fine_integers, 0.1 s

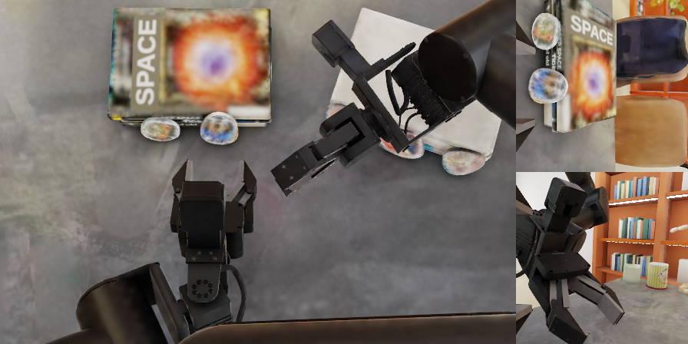R 307 8 173, -52 84 -13, 11 -8 -99, 83. L 344 88 88, 87 -3 -50, -3 -100 0, 62. Camera 154 38 911, 22 -1 -98, -2 -100 0
30705,770,17285,-16345,-5115,3788,8312,34363,8821,8817,27008,-398,15679,6219

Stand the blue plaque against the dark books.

done
